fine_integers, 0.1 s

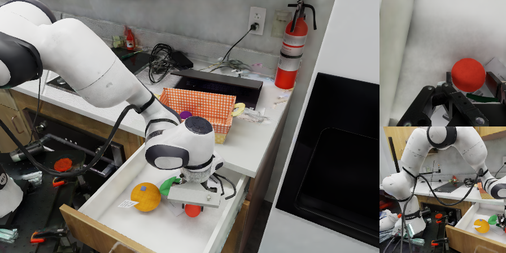R 603 -19 71, -2 3 -100, -98 22 3, 57. Camera 555 -570 836, 5 78 -62, 100 -7 0
60327,-1875,7135,19651,-24495,-582,5666

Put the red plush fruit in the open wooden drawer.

60541,-2359,6996,19759,-24412,-26,6620
